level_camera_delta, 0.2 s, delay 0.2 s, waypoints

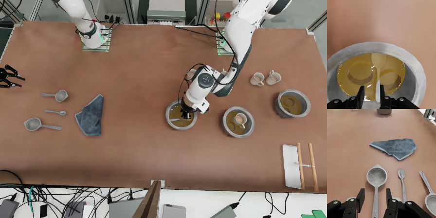R -822 848 454, 76 64 -13, -14 -3 -99, 41. L 117 943 295, -15 98 -11, 12 -9 -99, 30. Camera 1037, 0 95 32, 100 0 0

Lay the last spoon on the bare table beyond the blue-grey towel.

R500500501501499500501 L486554484498500501499
